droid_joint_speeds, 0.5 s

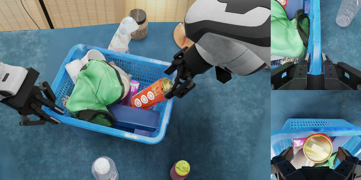R joints -2 22 10 -116 39 126 35, 558 -68 136, -13 55 -82, -97 10 22, 85. L joints -6 16 20 -129 -42 117 102, 469 246 111, -15 -57 -81, -97 25 0, 20. Camera 206 21 784, 46 0 -89, 1 -100 0

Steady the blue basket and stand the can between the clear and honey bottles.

[0.02, 0.04, 0.01, 0.00, 0.00, 0.05, 0.00, 0.01, 0.00, -0.01, 0.00, 0.00, 0.00, -0.01, -0.01, 1.00]
